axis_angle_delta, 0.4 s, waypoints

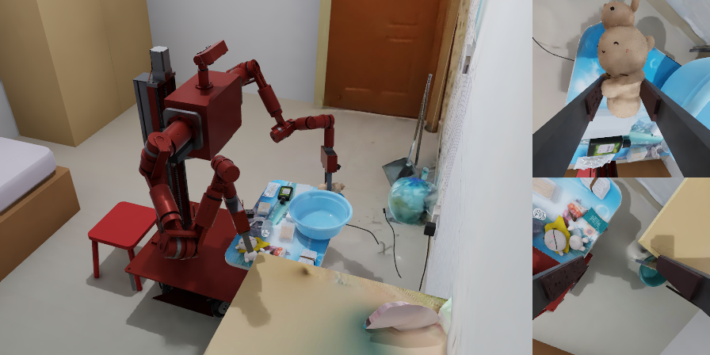R 323 -405 235, 23 5 -97, 60 -79 10, 94. L 460 224 64, 11 -23 -97, 39 -89 25, 42. Camera 784 -1473 1279, -28 78 -56, 94 34 0

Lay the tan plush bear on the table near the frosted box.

left position: -0.1 -0.3 -2.1; rotation: -0.81 0.59 0.04 0.4; gripper: 2.2
